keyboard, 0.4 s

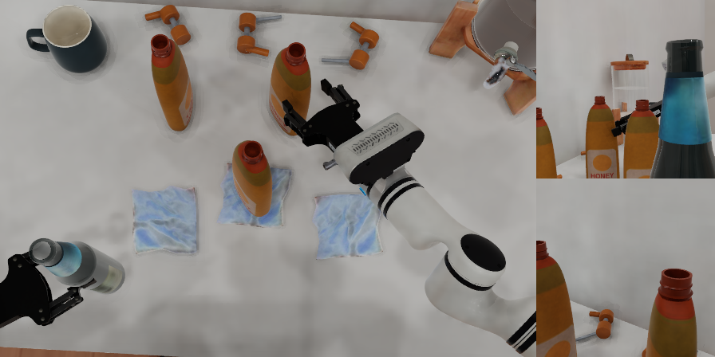R 81 705 321, -47 39 79, 86 0 52, 59. L -216 672 78, 86 11 50, 50 2 -86, 39. Camera 853, 3 96 28, 100 -3 0

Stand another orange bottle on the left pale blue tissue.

R> a12 f9 w20 x4 L> x39
